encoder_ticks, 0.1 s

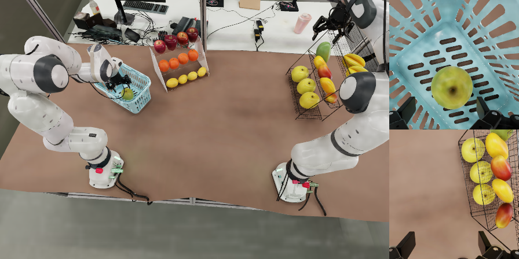R joints 0 2 -6 -84 2 82 4, 539 -570 485, -7 2 -100, -16 -99 -1, 89. L joints 3 0 -4 -148 -5 152 -20, 461 518 112, 7 -4 -100, 40 -92 6, 89. Camera -286 2 1112, 44 2 -90, 7 -100 1
2049,2067,1979,1094,2069,2985,2097,89,2077,2045,1997,360,1993,3781,1815,89

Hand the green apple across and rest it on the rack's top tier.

2049,2067,1979,1094,2069,2985,2097,89,2074,2108,1996,365,2001,3838,1806,89
